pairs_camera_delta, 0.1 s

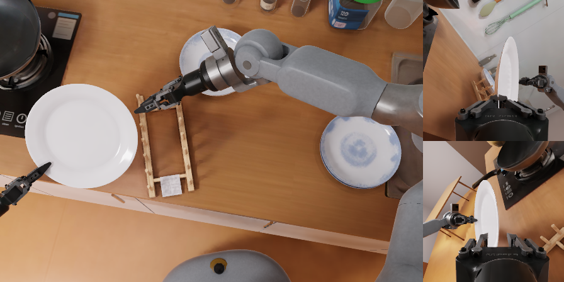R -159 -77 921, -87 33 38, 20 -46 87, 36. L -388 56 959, 72 -65 24, 38 9 -92, 3. Camera 1058, 0 -28 -96

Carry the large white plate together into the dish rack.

R: position x=-4 y=+4 z=+3 rotation rx=+0.2 ry=+0.3 rz=-0.4 grip=+1 | L: position x=+1 y=+0 z=+0 rotation rx=+0.0 ry=-0.2 rz=+0.0 grip=-3
